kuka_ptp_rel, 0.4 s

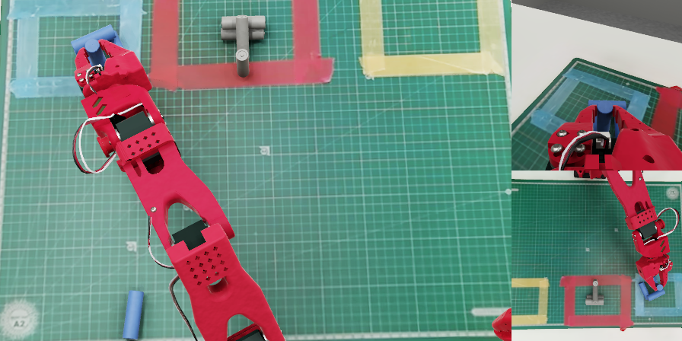R joints -28 45 -26 12 93, 342 191 67, 76 41 -51, 47 -88 0, 15. Camera -10 1 871, 26 1 -96, 0 -100 -1

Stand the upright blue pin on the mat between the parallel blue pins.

PTP_REL {A1 0.05, A2 -0.14, A3 0.02, A4 0.13, A5 0.03}
GRIP(0.0)
